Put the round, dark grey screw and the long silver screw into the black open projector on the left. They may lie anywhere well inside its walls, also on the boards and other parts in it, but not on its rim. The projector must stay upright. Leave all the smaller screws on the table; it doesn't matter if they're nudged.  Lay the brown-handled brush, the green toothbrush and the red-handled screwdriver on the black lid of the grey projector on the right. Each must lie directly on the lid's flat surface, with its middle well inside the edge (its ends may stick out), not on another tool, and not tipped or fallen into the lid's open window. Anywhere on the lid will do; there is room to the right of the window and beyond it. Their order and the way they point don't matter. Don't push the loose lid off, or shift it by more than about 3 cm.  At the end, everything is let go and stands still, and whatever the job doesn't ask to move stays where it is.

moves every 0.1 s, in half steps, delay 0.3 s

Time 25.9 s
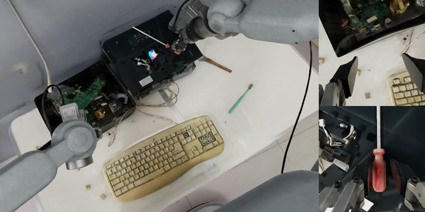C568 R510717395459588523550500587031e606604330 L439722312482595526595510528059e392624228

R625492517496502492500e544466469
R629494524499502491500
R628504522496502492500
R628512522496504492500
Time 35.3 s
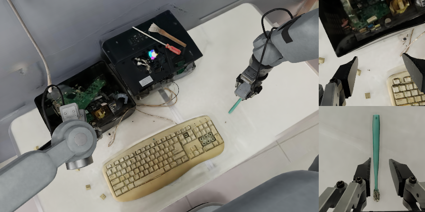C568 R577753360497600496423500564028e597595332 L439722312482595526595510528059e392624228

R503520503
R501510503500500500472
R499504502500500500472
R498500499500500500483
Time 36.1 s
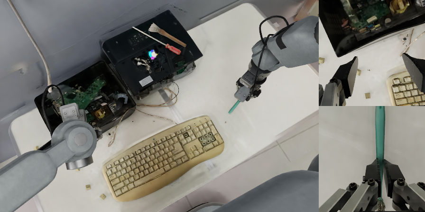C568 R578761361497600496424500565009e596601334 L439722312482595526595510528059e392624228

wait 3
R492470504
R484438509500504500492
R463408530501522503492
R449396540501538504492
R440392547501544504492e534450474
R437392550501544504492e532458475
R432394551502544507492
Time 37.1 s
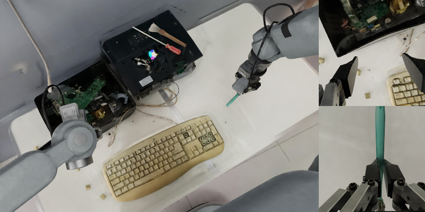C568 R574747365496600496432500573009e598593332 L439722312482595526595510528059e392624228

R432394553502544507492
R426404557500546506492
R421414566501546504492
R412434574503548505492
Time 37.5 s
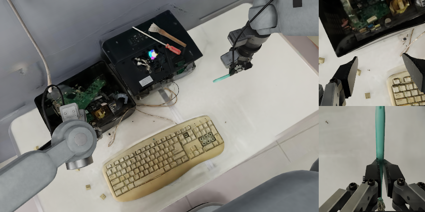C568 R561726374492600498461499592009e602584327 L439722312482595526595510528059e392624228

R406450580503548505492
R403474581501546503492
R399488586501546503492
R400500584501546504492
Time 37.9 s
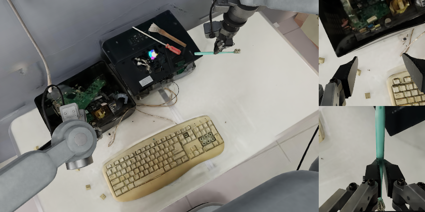C568 R545710387488599501496499600009e596581328 L439722312482595526595510528059e392624228

R403504588501546504492
R409508583501542503492
R412512580503538503492e364542509
R440528560504522501492e381544502
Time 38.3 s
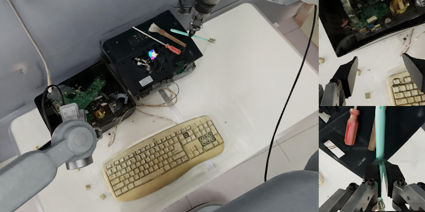C568 R524708403486599504530500595009e579587334 L439722312482595526595510528059e392624228

R478542552506506494492
R497540528
R498530512
R501512504500500500517
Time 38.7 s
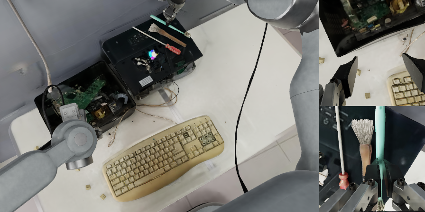C568 R507712415485599508549500587009e558597337 L439722312482595526595510528059e392624228

R499504502500500500516
R499500502500500500513
hold
hold
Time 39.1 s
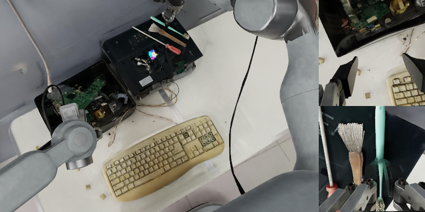C568 R507717418486599508550500587016e554604337 L439722312482595526595510528059e392624228

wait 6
R508468496
R513438492
R530404487502500501519
R544390475500500500519
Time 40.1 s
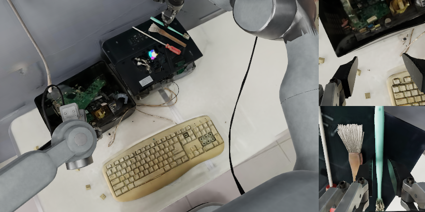C568 R507716417486599508550500587024e555602337 L439722312482595526595510528059e392624228

R541408472498500499525e528400474
R533432477500500500516
R522470486501500498509
R508492494
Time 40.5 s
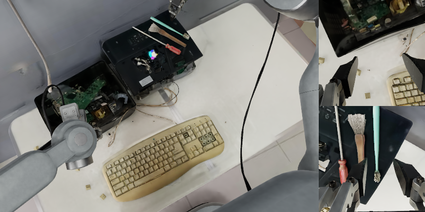C568 R513698415486599508550500586042e562586334 L439722312482595526595510528059e392624228

R501502496
hold
hold
hold
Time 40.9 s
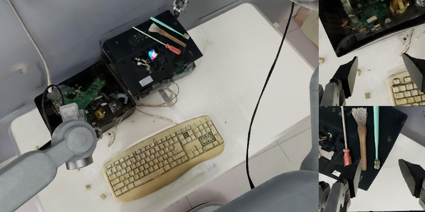C568 R516692412486599509550500586054e564578332 L439722312482595526595510528059e392624228

hold
hold
hold
hold
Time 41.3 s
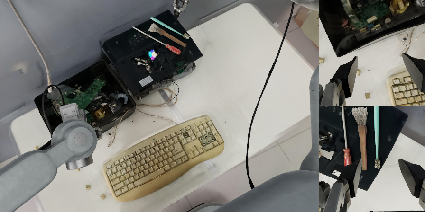C568 R516692412486599508550500586054e564578332 L439722312482595526595510528059e392624228

hold
hold
hold
hold
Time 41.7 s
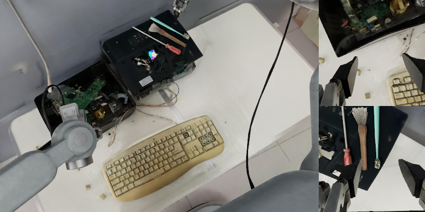C568 R516692412486599508550500586054e564578332 L439722312482595526595510528059e392624228

hold
hold
hold
hold
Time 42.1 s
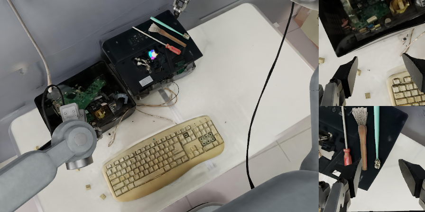C568 R516692412486599509550500586054e564578332 L439722312482595526595510528059e392624228

done
